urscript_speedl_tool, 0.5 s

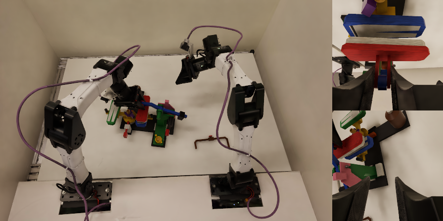R 51 759 607, -88 47 5, 32 51 80, 40. L -111 782 484, 30 95 -3, 15 -1 99, 22. Camera 945, -1 86 51, 100 1 0

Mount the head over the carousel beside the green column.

speedl(in_tool([0.000, 0.000, 0.000, 0.00, 0.00, 0.00]), a=5) # right
rq_move(133) # right
speedl(in_tool([0.000, 0.003, 0.000, -0.02, -0.01, 0.00]), a=5) # left
rq_move(229) # left
